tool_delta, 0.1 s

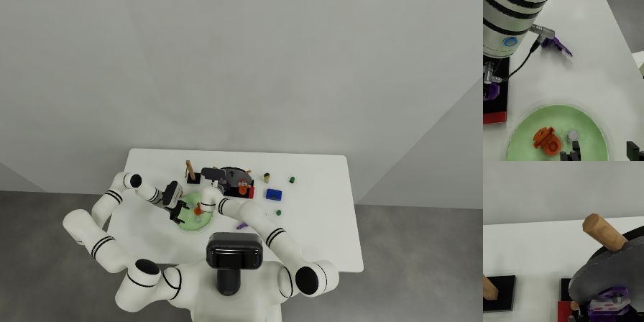R -103 1228 555, 8 81 58, 99 -1 -12, 46. L -261 1166 386, 43 90 -9, -24 2 -97, 56. Camera 1330, -1 87 49, 100 1 0

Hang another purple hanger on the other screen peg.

R499500500501499500513 L507507507501502496496
